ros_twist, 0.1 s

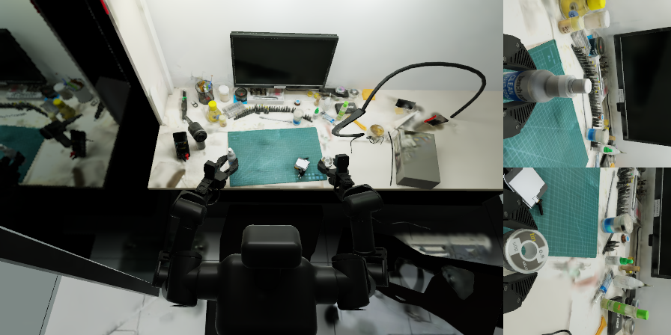R 570 -300 64, 80 12 -59, 15 -99 0, 54. L 560 146 91, 85 -37 -37, -39 -92 1, 38. Camera -98 38 1277, 46 1 -89, 2 -100 0

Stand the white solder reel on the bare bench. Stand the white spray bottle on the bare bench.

right_twist: {linear: {x: -0.018, y: -0.262, z: -0.021}, angular: {x: 0.00, y: 0.00, z: -0.45}}
right_gripper: {position: 0.014}
left_twist: {linear: {x: -0.055, y: 0.239, z: 0.008}, angular: {x: 0.03, y: -0.05, z: 0.43}}
left_gripper: {position: 0.000}
